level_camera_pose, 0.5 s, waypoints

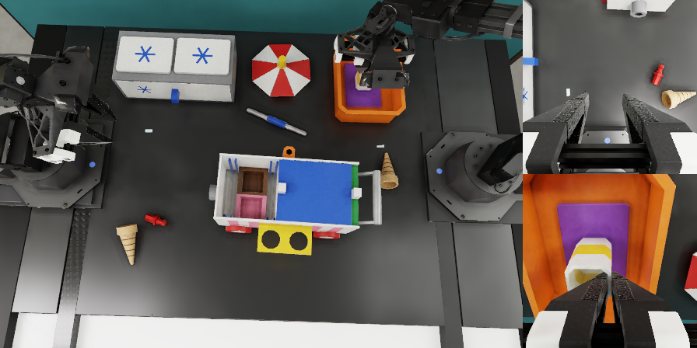R 232 713 430, 0 100 0, -100 0 2, 3. L -246 559 225, 50 86 -2, -4 0 -100, 33. Camera 791, 1 97 26, 100 -1 0
R558678357500600500400500502003 L438640306550586498496500400033

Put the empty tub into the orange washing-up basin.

R559679357501600500400501503000 L438640306550586498497500400033
